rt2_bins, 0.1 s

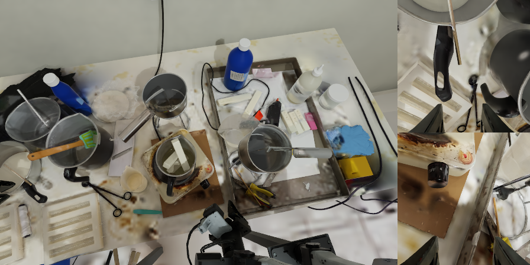R 183 -85 99, 78 -9 -62, 32 -80 51, 46. L 342 493 195, 27 -15 -95, 76 -57 31, 33. Camera 180 4 794, 35 -8 -93, -20 -98 1

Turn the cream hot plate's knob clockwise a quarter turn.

0 130 134 122 126 127 130 146 130 132 126 126 129 133 182
